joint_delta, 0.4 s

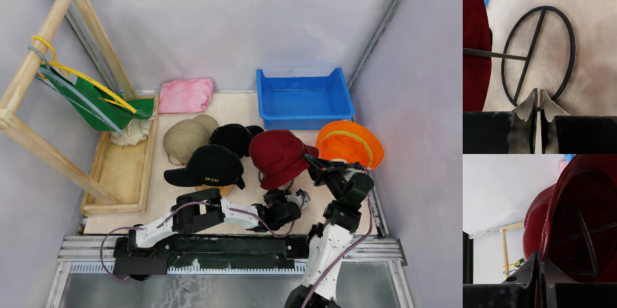R joints -29 25 19 -6 -48 93, 242 -272 247, 94 32 -14, -20 16 -97, 2. L joints -82 138 85 14 -53 16, 226 -189 19, 86 -34 -37, -50 -51 -70, 0. Camera -166 -38 983, 50 2 -87, 1 -100 -2

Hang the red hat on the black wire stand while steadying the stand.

R499500498505499502514 L499510495491508496500
